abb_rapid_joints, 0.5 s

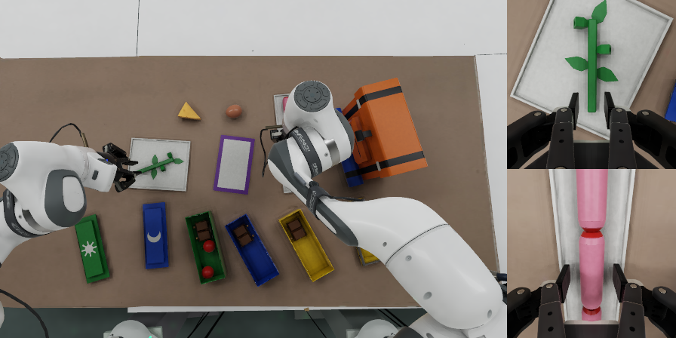R joints 16 38 8 -86 -6 122 22, 647 -121 21, 0 1 -100, 8 -100 0, 51. L joints 1 7 -7 -129 -21 140 82, 556 348 63, 9 -24 -97, -94 -35 0, 30. Camera 450 -11 870, 12 1 -99, -1 -100 -1
T_ROB_R: MoveAbsJ [15.7,37.6,7.7,-85.7,-5.8,122.1,21.8], vmax, fine, tool0;
T_ROB_R: g_MoveTo 51.4;
T_ROB_L: MoveAbsJ [0.9,6.9,-7.4,-128.8,-21.4,139.8,82.1], vmax, fine, tool0;
T_ROB_L: g_MoveTo 30.1;

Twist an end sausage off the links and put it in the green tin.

T_ROB_R: MoveAbsJ [16.0,37.6,7.5,-85.5,-6.2,121.6,22.0], vmax, fine, tool0;
T_ROB_R: g_MoveTo 51.9;
T_ROB_L: g_MoveTo 30.2;
